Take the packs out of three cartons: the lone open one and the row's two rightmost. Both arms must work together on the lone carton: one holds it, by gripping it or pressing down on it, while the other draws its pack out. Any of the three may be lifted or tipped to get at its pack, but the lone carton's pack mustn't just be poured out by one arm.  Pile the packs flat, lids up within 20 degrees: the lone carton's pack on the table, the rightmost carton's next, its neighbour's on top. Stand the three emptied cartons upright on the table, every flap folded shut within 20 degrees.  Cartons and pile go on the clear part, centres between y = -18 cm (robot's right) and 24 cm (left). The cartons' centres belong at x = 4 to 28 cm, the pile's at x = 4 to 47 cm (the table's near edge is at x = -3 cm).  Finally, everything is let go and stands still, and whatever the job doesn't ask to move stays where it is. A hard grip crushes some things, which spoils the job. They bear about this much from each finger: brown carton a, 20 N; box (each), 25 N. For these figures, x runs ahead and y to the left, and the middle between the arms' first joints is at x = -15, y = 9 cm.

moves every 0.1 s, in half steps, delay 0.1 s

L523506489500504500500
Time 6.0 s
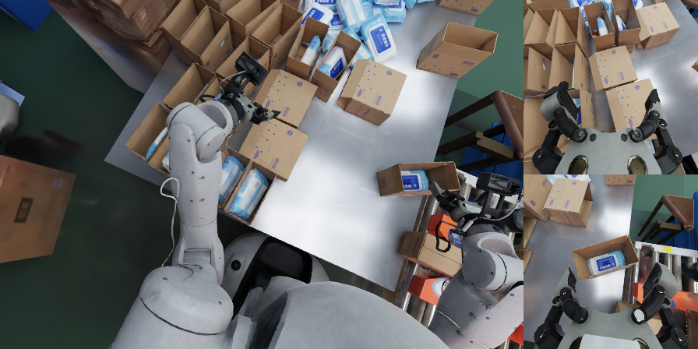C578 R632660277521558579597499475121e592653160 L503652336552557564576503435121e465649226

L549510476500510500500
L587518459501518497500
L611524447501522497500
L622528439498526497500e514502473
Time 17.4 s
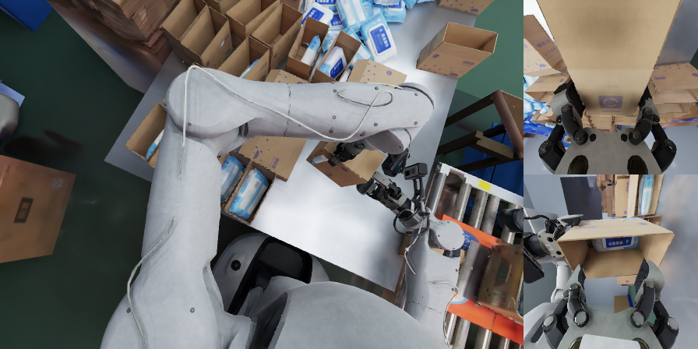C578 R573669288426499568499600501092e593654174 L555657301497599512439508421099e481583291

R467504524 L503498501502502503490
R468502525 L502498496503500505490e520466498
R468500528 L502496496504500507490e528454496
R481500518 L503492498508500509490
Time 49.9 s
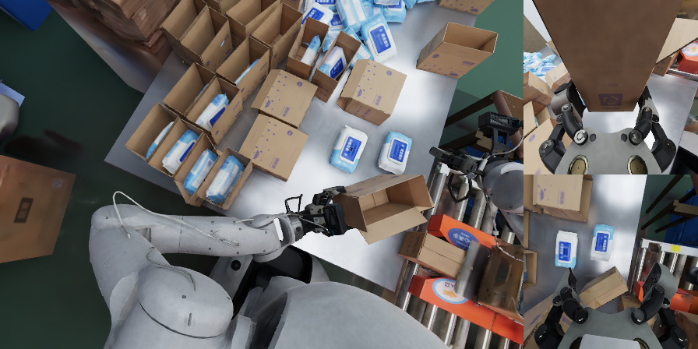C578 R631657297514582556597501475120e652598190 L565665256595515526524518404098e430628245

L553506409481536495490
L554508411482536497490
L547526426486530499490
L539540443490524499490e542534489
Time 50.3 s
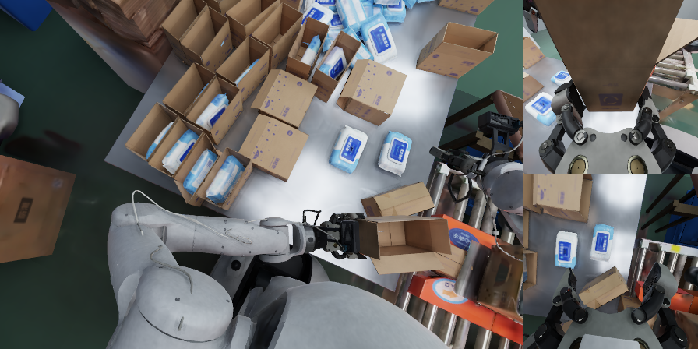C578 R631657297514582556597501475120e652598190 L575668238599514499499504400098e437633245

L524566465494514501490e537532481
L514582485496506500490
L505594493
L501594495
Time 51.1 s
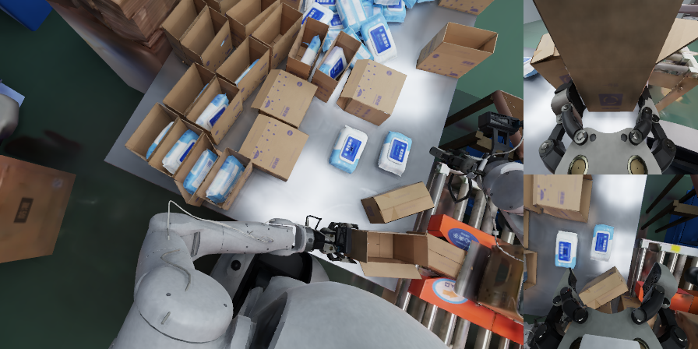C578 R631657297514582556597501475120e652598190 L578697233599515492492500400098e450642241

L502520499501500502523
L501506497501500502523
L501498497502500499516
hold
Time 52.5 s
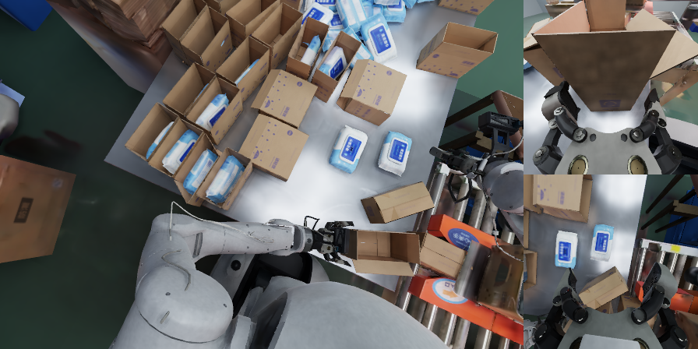C578 R631657297514582556597501475120e652598190 L576701232597522492491500400119e448641241

L454474508500498528500
L469444506502498520500
L486418504501500509500
L498398504
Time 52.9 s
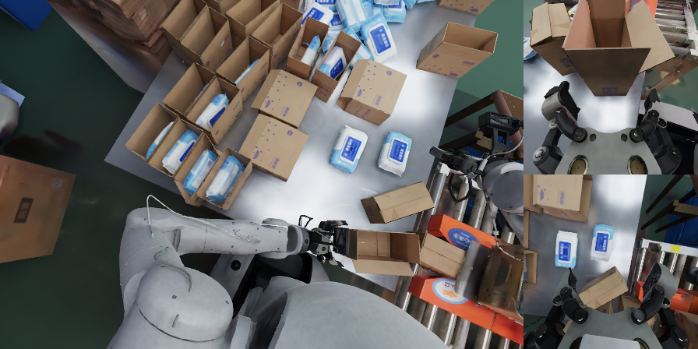C578 R631657297514582556597501475120e652598190 L569691233592537492492499400119e438635244

L503390505
R480512505 L499392510501498502500e471478503
R460522511500504500500 L488402516500496504500e472478500
R425540518498506501500 L469424530498490513492
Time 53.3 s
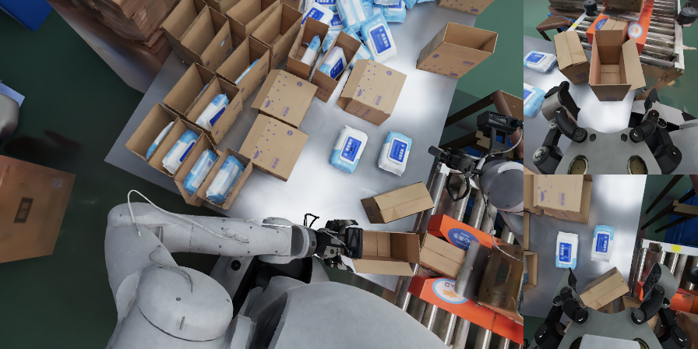C578 R628658299515581556596501473120e650600194 L568671234592540493493499400119e432629247

R403554524497506502500 L452442544498486520492
R388560526495504503500 L444466574495480528484
R389560528497504502500e435570563 L441484601496476533484
R389558528497504502500e405620544 L437490622498474536484
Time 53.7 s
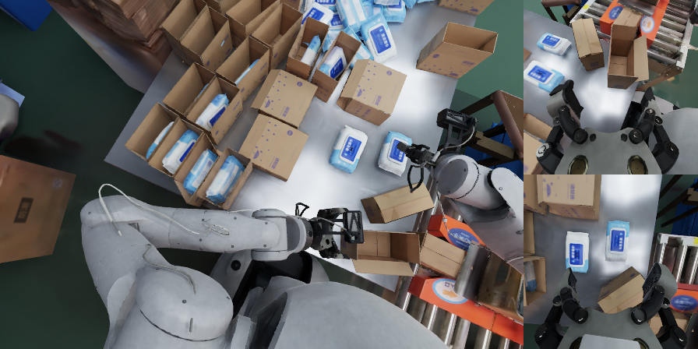C578 R610668304519582554595499467120e639610204 L556665248581558503508494400101e426621250

R383562522496506505500 L433490631497472539484
R378568520495510507500e367618526 L419490619496472537484
R372570519494508510500 L405492604495472535484e477458511
R398568520492506509500 L393500578491470533484e468452497
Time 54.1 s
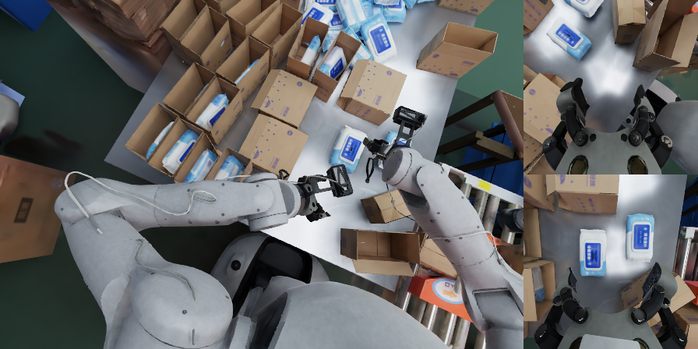C578 R590679310522583552592499462120e618629211 L539665271559579514529495405079e422611255

R423568519491504508500 L390502562487468529484
R463574519490502506500e418526510 L384510535481470527484
R486580515485500506500e425522506 L381512523479468524484
R495554503488502507500 L381516502475466521484
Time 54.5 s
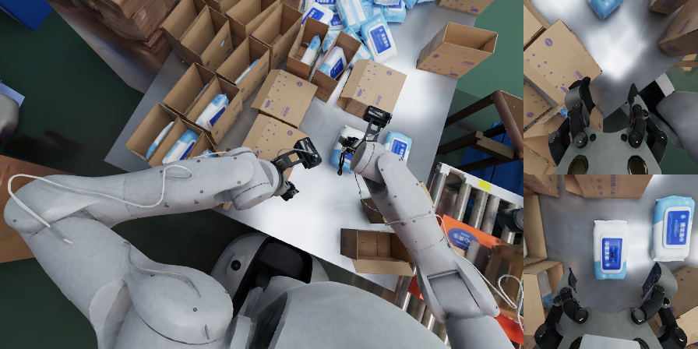C578 R581694314519587545592500460120e603635215 L516666279540591513552489415056e415595254

R495518499 L381518490473466518485
L382522472472466516491
Re484510493 L382526460471464517500
Re481512490 L385528461468464516500
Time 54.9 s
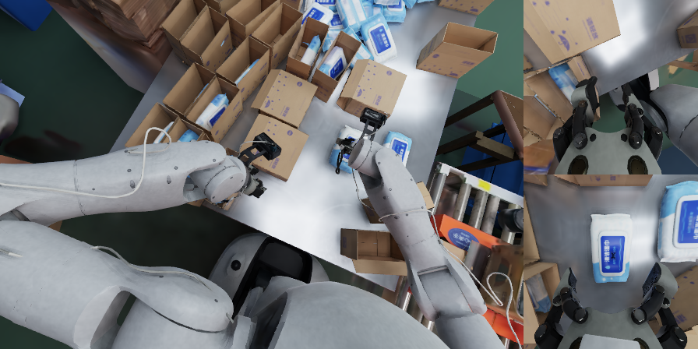C578 R581695315519588543592500460120e598636215 L494670274529596502573479435042e412568253

R494504497 L391524471468464516500e523418496
L435512492483478510500
L478504499498494504500
hold
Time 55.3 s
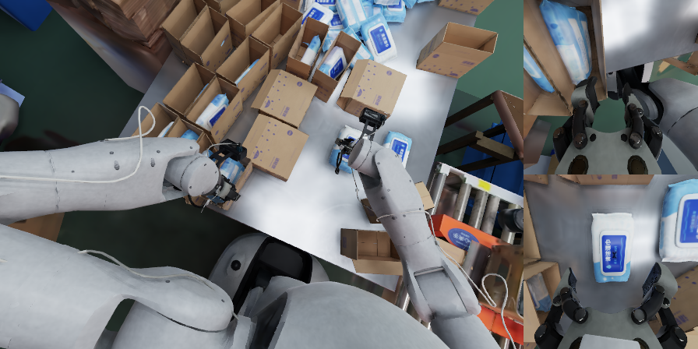C578 R580696314518589543592501460120e597637215 L481673270523597494584477451042e415554253

hold
hold
hold
hold
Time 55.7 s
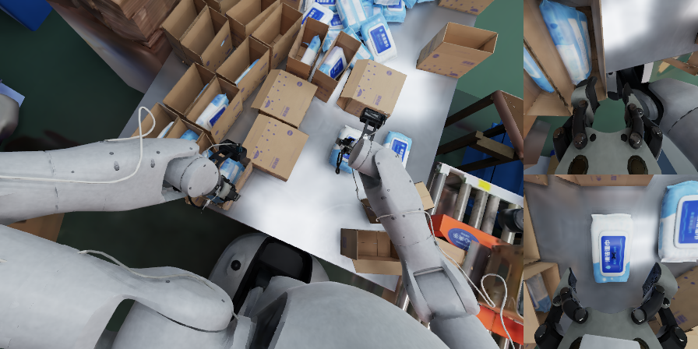C578 R581696314518589543592501460120e596637215 L481673270523597493584477451042e415555253

hold
R502522503497502502500 L491532505
R504544507490502503500 L483564510
R505554509487502505500 L488568507
R504550511488502507500 L498560501
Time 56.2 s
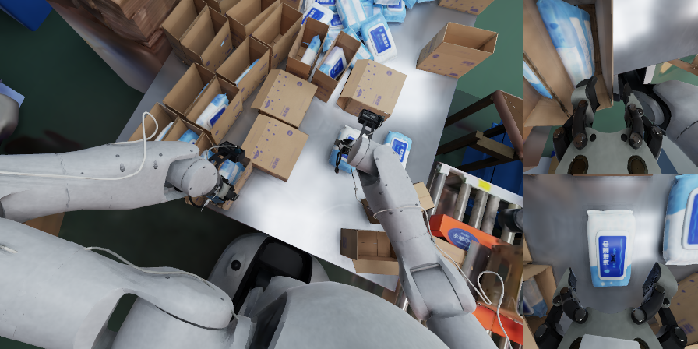C578 R581704315516591538591500460120e593634218 L478682271523597494584477451042e413563254

R504550511488502507500 L504554500
R504550511487504505500 L505554497
R501526506492502502500 L513534495
R497502502 L521514488
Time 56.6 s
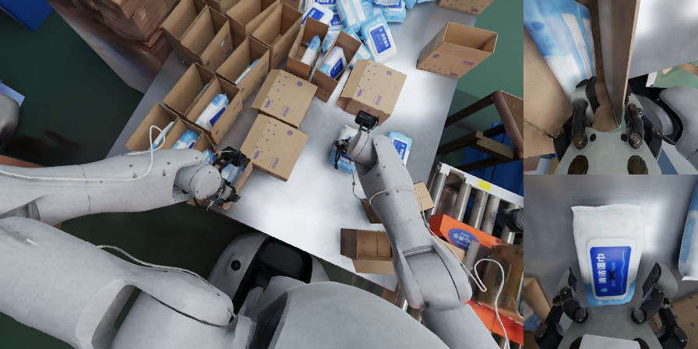C578 R582713316514594530591500458120e587629224 L479692270522597493584477451042e411576253

R499496503 L528502488
L530500485
L530498487
L530498487
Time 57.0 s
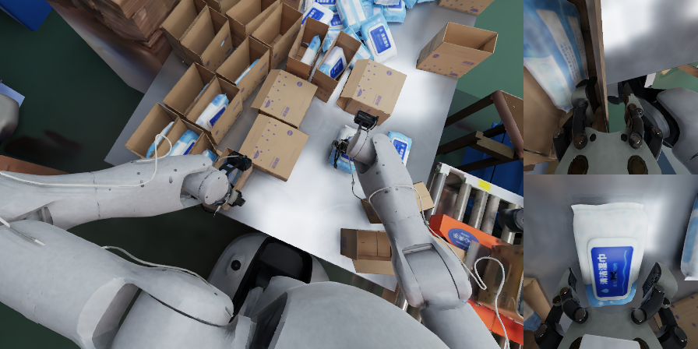C578 R582713317513594530591500458120e586628225 L484693267522597493584478451042e410582252

L521498492
L511498496
hold
hold
